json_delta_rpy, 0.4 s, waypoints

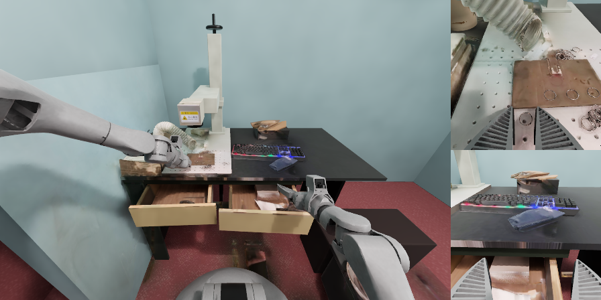R 423 -270 9, 91 0 -41, 0 -100 0, 119. L 579 234 18, 72 -3 -69, -4 -100 0, 30. Base. Camera -121 26 510, 87 0 -50, 0 -100 0

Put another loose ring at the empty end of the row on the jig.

{"right": {"position": {"x": 0.0, "y": 0.0, "z": 0.1}, "rotation": {"roll": 0.0, "pitch": 0.6, "yaw": 0.0}}, "left": {"position": {"x": -0.5, "y": -0.1, "z": -0.7}, "rotation": {"roll": 0.1, "pitch": 0.0, "yaw": 0.0}, "grip": 0.06}, "base": {"forward": -0.6, "left": 0.5, "turn_left": -0.1}}
